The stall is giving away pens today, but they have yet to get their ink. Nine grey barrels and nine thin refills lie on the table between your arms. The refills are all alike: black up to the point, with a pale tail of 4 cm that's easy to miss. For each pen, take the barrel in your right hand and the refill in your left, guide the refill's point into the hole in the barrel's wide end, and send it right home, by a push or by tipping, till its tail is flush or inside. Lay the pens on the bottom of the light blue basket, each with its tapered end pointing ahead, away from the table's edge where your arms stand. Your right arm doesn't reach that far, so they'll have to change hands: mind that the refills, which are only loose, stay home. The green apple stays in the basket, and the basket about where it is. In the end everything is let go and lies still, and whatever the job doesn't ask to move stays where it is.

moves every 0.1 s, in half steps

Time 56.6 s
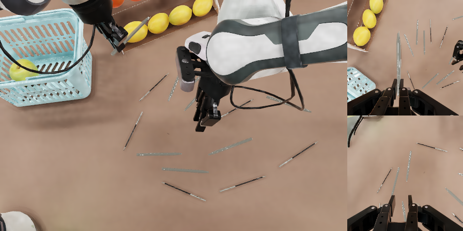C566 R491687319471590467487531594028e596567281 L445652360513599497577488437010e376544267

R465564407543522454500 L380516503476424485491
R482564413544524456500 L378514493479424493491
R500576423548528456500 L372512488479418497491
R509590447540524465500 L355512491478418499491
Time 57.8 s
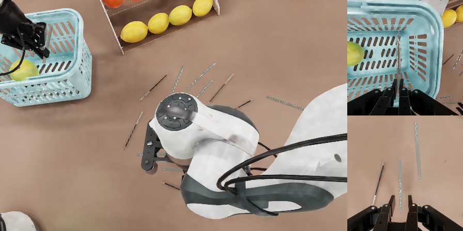C566 R488707301501600501509499600028e577572264 L392671368521598492598480505010e368544271

R497510497 L503670497
R497508497 L506666496
R497504497 L507660499
L507632499
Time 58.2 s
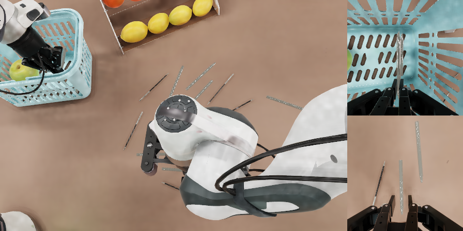C566 R487709300501600500509500600028e576572264 L392694367521597491598480505010e372549286

L506606501
L506578501
L506558505
L507536508
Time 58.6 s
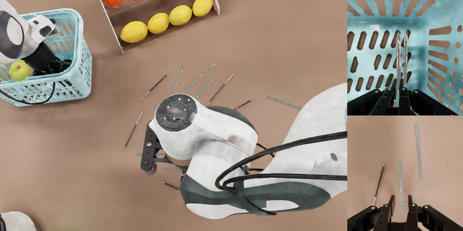C566 R487709300501600500509500600028e577572265 L392706367520598491598481505010e375554295

L505520509
L506508507
L504504506
L505502504
